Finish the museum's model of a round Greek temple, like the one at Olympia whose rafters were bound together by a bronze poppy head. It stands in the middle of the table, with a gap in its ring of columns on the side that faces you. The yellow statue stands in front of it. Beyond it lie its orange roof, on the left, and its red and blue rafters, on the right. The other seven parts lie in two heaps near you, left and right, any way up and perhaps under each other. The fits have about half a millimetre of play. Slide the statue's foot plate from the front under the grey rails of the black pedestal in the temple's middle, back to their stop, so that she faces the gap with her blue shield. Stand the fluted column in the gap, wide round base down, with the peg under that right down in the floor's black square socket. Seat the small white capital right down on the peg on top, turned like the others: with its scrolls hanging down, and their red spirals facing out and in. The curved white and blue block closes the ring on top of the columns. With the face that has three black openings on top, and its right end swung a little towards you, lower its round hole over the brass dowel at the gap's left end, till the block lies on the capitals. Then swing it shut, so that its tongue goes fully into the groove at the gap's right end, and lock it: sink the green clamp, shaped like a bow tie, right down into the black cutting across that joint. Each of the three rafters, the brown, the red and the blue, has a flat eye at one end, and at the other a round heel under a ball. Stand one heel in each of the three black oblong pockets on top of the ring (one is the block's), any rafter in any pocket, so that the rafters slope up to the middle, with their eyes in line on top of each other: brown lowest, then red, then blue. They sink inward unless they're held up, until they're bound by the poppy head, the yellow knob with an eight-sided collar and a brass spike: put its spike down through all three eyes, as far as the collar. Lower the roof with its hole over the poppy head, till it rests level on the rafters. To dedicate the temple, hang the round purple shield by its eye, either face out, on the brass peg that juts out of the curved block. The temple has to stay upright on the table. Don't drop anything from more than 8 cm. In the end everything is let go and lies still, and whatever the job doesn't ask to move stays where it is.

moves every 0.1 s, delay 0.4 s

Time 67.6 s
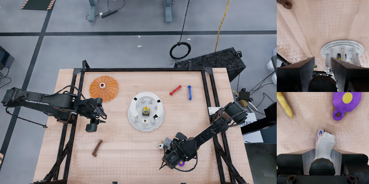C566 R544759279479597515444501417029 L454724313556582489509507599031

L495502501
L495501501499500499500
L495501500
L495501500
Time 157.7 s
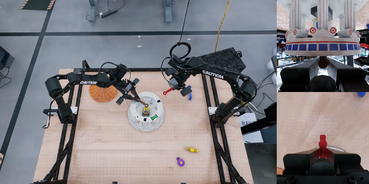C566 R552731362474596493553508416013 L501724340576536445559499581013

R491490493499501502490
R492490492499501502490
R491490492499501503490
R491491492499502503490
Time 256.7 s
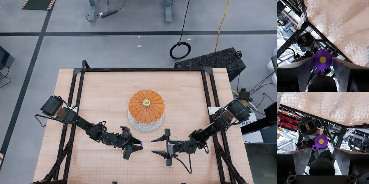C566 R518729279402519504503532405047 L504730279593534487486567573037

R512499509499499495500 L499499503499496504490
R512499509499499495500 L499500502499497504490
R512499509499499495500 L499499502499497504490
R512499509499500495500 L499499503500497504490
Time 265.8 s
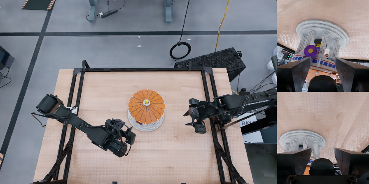C566 R563725311440580492504493400047 L485729307552568552418522553047

L492500501499506501500
L492500501499506500500
L494500501500505500500
L495499502500504500500
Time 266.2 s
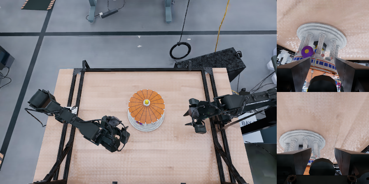C566 R563725311440580492504493400047 L480728307556569546424520562047

L495500501500503501500
L495500501500503501500
L495499501500503500500
L496500501
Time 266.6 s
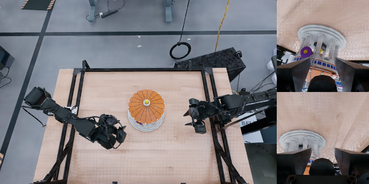C566 R563725311440580492504493400047 L477728308559570541429520567047

hold
hold
hold
hold
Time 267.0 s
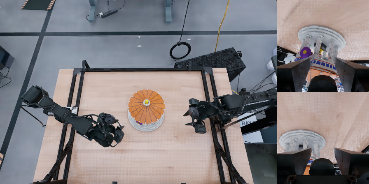C566 R563725311440580492504493400047 L476728309560570539431520570047

hold
hold
hold
hold
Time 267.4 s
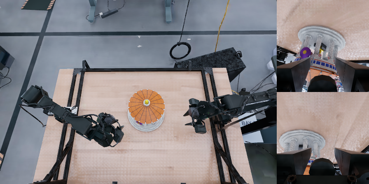C566 R563725311440580492504493400047 L475728309560570539431520570047

hold
hold
hold
hold
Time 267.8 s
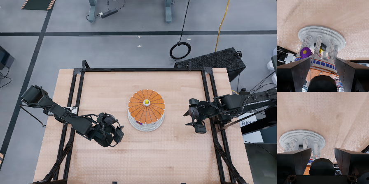C566 R563725311440580492504493400047 L475728309560570539431520570047

hold
hold
hold
hold
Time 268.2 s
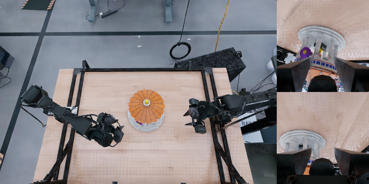C566 R563725311440580492504493400047 L475728309560570539431520570047

done
